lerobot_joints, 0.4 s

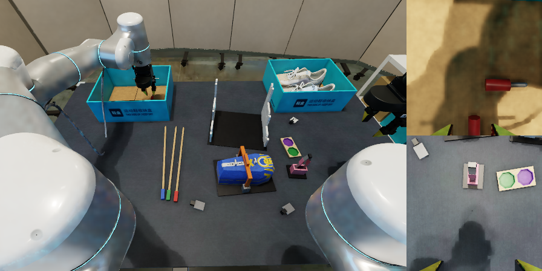R joints -93 126 15 119 -81 -12 -4, 507 -503 293, 0 0 -100, 100 -2 0, 61. L joints 87 44 17 57 85 17 75, 961 303 66, 0 0 -100, -3 100 1, 34. Camera 141 35 736, 61 -2 -79, -3 -100 0
{"right_j1.pos": -93.4, "right_j2.pos": 126.4, "right_j3.pos": 15.5, "right_j4.pos": 119.4, "right_j5.pos": -81.2, "right_j6.pos": -11.7, "right_j7.pos": -4.1, "right_grip.pos": 71, "left_j1.pos": 87.5, "left_j2.pos": 44.4, "left_j3.pos": 17.1, "left_j4.pos": 56.9, "left_j5.pos": 85.1, "left_j6.pos": 16.7, "left_j7.pos": 74.9, "left_grip.pos": 39}

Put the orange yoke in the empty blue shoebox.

{"right_j1.pos": -93.4, "right_j2.pos": 126.4, "right_j3.pos": 15.5, "right_j4.pos": 119.4, "right_j5.pos": -81.2, "right_j6.pos": -11.7, "right_j7.pos": -4.1, "right_grip.pos": 72, "left_j1.pos": 99.7, "left_j2.pos": 52.2, "left_j3.pos": 4.0, "left_j4.pos": 75.0, "left_j5.pos": 82.4, "left_j6.pos": 10.7, "left_j7.pos": 66.0, "left_grip.pos": 39}
